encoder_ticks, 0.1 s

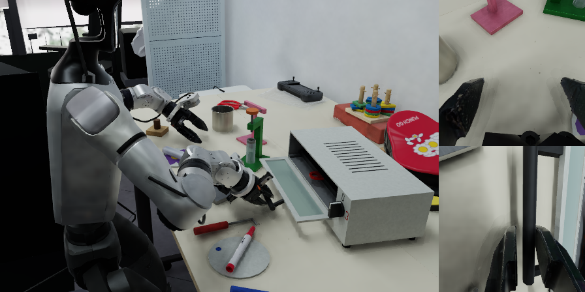R joints -43 -41 60 -25 -13 65 18, 341 -85 22, 71 20 -68, 70 -11 70, 17. L joints -5 52 15 8 -21 26 -53, 305 293 32, 69 -43 -58, -53 -84 -1, 83. Camera -17 -776 510, 30 85 -42, 94 -33 0
1558,1578,2736,1768,1900,2792,2250,17,1988,2640,2213,2144,1813,2346,1443,83

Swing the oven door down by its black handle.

1561,1576,2734,1765,1900,2790,2241,26,1988,2640,2213,2144,1813,2346,1443,83
